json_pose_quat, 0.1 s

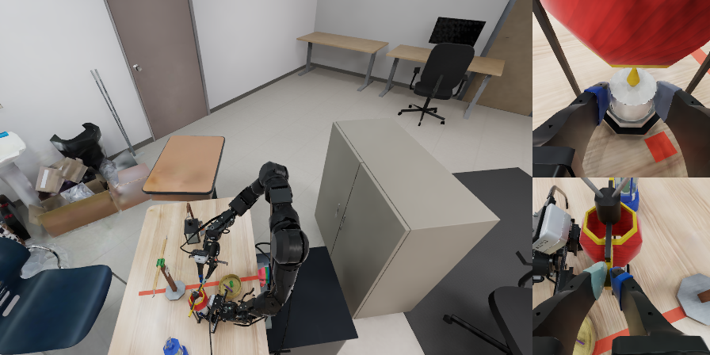R 315 63 145, 29 81 -51, 94 -34 -1, 6. L 334 120 30, 91 -31 -29, -33 -95 0, 36. Camera 123 560 1116, -10 -74 -66, -99 13 0
{"right": {"position": [0.315, 0.063, 0.145], "rotation": [0.288, -0.713, -0.498, -0.402], "gripper": 0.006}, "left": {"position": [0.334, 0.120, 0.030], "rotation": [0.099, 0.791, -0.132, 0.589], "gripper": 0.036}}

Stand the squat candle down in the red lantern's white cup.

{"right": {"gripper": 0.000}, "left": {"position": [0.336, 0.120, 0.033], "rotation": [0.103, 0.792, -0.135, 0.586], "gripper": 0.023}}
